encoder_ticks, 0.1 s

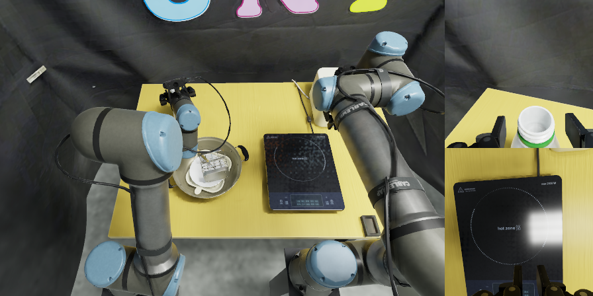R joints -85 -78 -108 -85 96 7, 410 -376 279, 0 9 -100, -4 -100 -9, 17. L joints -98 -119 -118 27 116 -14, 671 188 179, 85 31 -43, 34 -94 0, 63. Camera -118 -33 999, 53 2 -85, 0 -100 -2
1086,1160,823,1081,3139,2132,17,929,689,710,2355,3367,1888,63

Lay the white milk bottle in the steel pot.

1086,1160,823,1081,3139,2132,17,931,686,713,2355,3366,1889,62
